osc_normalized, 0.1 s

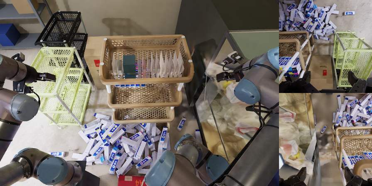R 371 -454 421, 45 0 -89, 2 100 1, 88. L 374 439 428, 48 -2 -88, 3 100 -1, 88. Camera -114 -22 1028, 56 0 -83, -1 -100 -1

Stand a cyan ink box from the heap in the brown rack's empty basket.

[0.000, 0.000, 0.000, 0.000, 0.000, 0.000, -1.00, 0.059, -0.145, -0.146, -0.035, 0.031, -0.004, -1.00]
